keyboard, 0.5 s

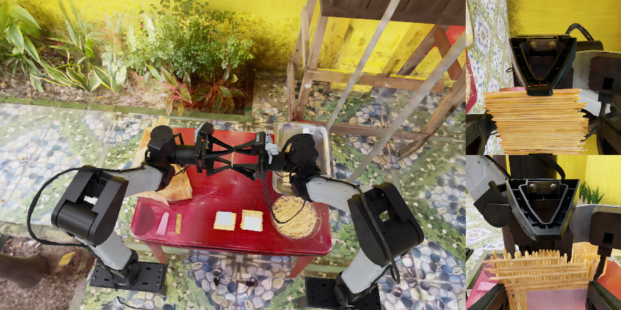R 21 692 395, -100 2 10, 10 0 100, 55. L 2 694 398, 100 0 -5, 0 -100 1, 80. Camera 919, 2 86 50, 100 -2 0

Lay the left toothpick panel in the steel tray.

R> d30 f8 k1 l6 x4 L> a28 r7 q2
